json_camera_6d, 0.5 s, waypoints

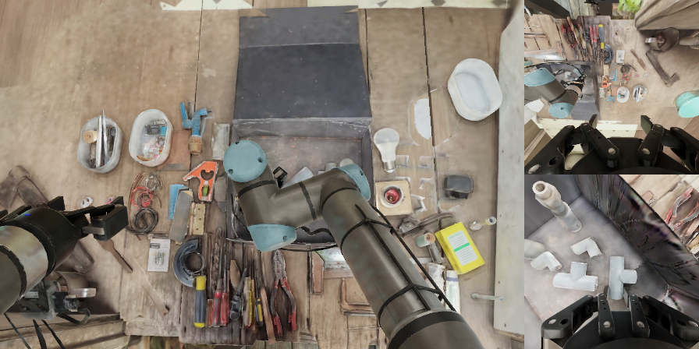R 15 63 1021, 15 29 95, -68 73 -12, 36. L -254 42 624, 8 -27 96, -100 0 8, 87. Camera 1029, -9 -25 -97
{"right": {"position": [0.015, 0.063, 1.021], "rotation": [0.722, 0.622, -0.301, -0.676, 0.728, -0.115], "gripper": 0.036}, "left": {"position": [-0.254, 0.042, 0.624], "rotation": [0.021, 0.962, 0.273, -0.996, -0.002, 0.084], "gripper": 0.087}}

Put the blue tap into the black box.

{"right": {"position": [0.012, 0.057, 1.001], "rotation": [0.722, 0.623, -0.301, -0.676, 0.728, -0.115], "gripper": 0.038}, "left": {"position": [-0.254, 0.042, 0.624], "rotation": [0.021, 0.962, 0.273, -0.996, -0.002, 0.084], "gripper": 0.087}}
